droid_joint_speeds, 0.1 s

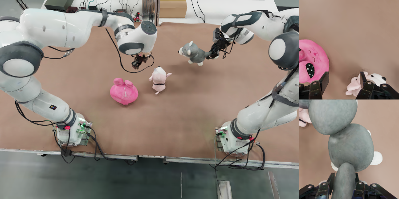R joints 14 10 -8 -128 37 131 -97, 520 -384 158, -6 41 -91, 97 -19 -15, 38. L joints -23 4 -37 -119 20 119 -119, 337 89 257, 18 12 -98, 75 -65 6, 59. Camera -265 7 1064, 41 2 -91, 6 -100 1

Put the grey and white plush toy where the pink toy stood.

[0.10, 0.17, 0.11, 0.28, -0.13, -0.09, 0.07, 1.00, -0.22, 0.48, 0.07, 0.63, 0.39, -0.41, -0.03, 0.30]
